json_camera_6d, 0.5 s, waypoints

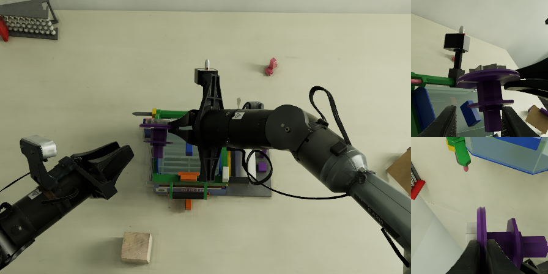R -46 -15 697, -74 -3 67, -6 100 -2, 6. L -141 25 676, 67 -55 50, 65 13 -75, 33. Camera 849, 4 -42 -91
{"right": {"position": [-0.046, -0.015, 0.697], "rotation": [0.665, 0.050, 0.745, -0.055, 0.998, -0.017], "gripper": 0.006}, "left": {"position": [-0.141, 0.025, 0.676], "rotation": [-0.342, -0.828, -0.445, 0.654, 0.130, -0.745], "gripper": 0.033}}

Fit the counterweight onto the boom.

{"right": {"position": [-0.043, -0.017, 0.702], "rotation": [0.667, 0.067, 0.742, -0.079, 0.997, -0.020], "gripper": 0.000}, "left": {"position": [-0.127, 0.044, 0.685], "rotation": [-0.354, -0.887, -0.298, 0.562, 0.053, -0.825], "gripper": 0.033}}
